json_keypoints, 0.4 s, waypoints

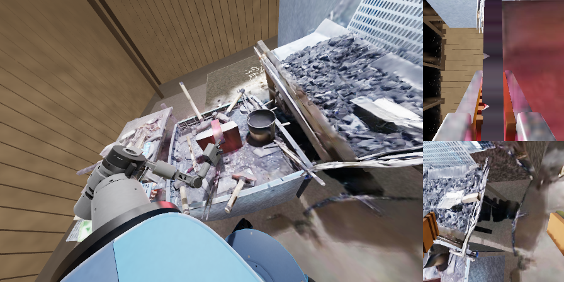R 430 -494 689, 78 2 -62, -40 -75 -53, 68. L 507 502 257, 97 26 -1, -1 1 -100, 7. Base. Head 47 58. Camera 251 40 833, 29 64 -71, 64 -68 -35
{"right": {"points": [336.1, -496.5, 763.7, 447.8, -461.3, 712.6, 412.6, -527.0, 665.9]}, "left": {"points": [391.1, 470.8, 257.8, 506.9, 502.1, 243.6, 507.1, 501.9, 270.6]}, "base": [0.0, 0.0, 0.000], "head": [0.820, 1.011]}

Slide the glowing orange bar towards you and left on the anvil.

{"right": {"points": [336.2, -496.5, 763.7, 447.9, -461.2, 712.6, 412.7, -526.9, 665.9]}, "left": {"points": [377.5, 480.4, 260.8, 493.3, 511.6, 249.4, 493.5, 511.7, 269.4]}, "base": [0.0, 0.0, -0.003], "head": [0.820, 1.009]}
